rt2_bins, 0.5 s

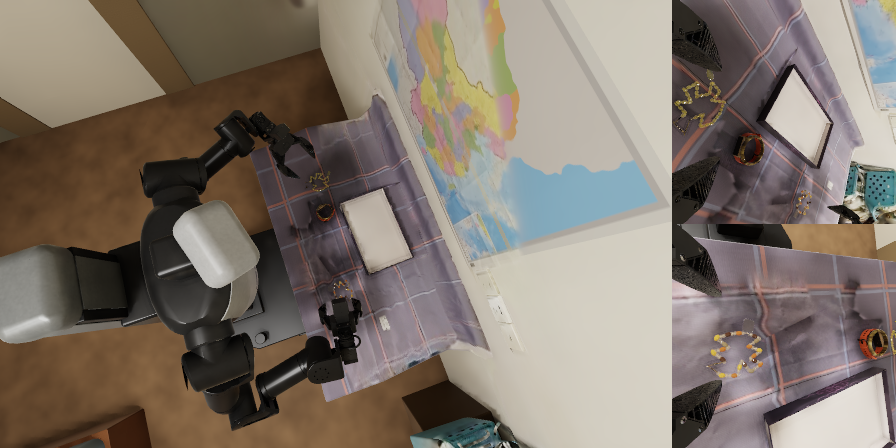R 296 -190 60, 7 54 -84, 99 -14 0, 92. L 348 302 129, 48 -65 -59, -80 -60 0, 92. Camera 294 -182 1309, 7 21 -98, 95 -32 0

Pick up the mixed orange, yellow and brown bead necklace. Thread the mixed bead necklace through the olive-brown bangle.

0 128 128 128 128 128 128 0 123 61 88 141 133 58 0
